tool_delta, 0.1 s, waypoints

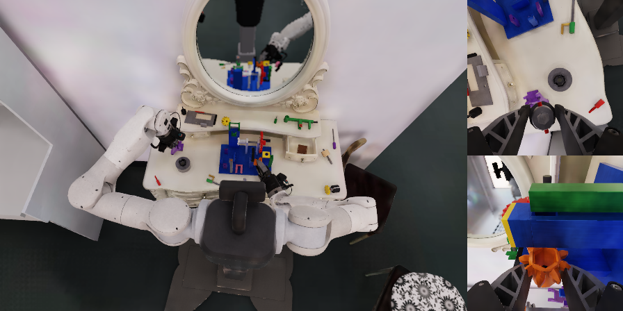R 114 1150 567, -46 -4 89, -1 100 4, 30. L -245 1012 601, 11 98 18, -34 21 -92, 31. Camera 1242, 1 88 47, 100 -1 0

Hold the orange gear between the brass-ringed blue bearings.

R501500502499500500470 L501500500500500500469
